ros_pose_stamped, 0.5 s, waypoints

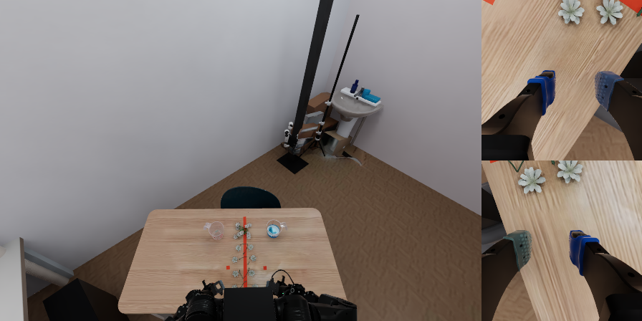R 127 -124 67, 15 48 -87, 95 -32 -1, 36. L 126 134 72, 26 -42 -87, -86 -52 0, 38. Camera -94 13 1249, 69 0 -72, -1 -100 -2
right_pose: {position: {x: 0.1267, y: -0.1244, z: 0.0665}, orientation: {x: -0.785, y: -0.563, z: -0.208, w: 0.154}}
right_gripper: {position: 0.0360}
left_pose: {position: {x: 0.1265, y: 0.1340, z: 0.0722}, orientation: {x: 0.842, y: -0.475, z: 0.225, w: 0.124}}
left_gripper: {position: 0.0384}

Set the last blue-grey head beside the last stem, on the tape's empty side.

right_pose: {position: {x: 0.1271, y: -0.1431, z: 0.0732}, orientation: {x: -0.786, y: -0.563, z: -0.205, w: 0.153}}
right_gripper: {position: 0.0364}
left_pose: {position: {x: 0.1267, y: 0.1342, z: 0.0722}, orientation: {x: 0.842, y: -0.475, z: 0.225, w: 0.123}}
left_gripper: {position: 0.0392}
